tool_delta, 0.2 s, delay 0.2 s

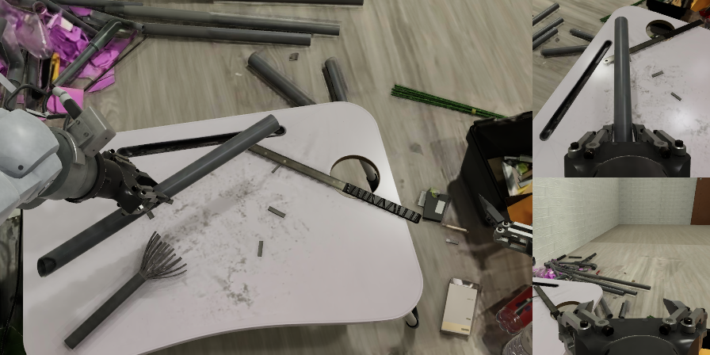R 345 852 463, -38 26 88, 92 -1 40, 97. L -154 872 460, 39 87 31, 61 2 -79, 26. Camera 981, 0 87 49, 100 0 0

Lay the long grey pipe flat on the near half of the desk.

L500608516492500512484
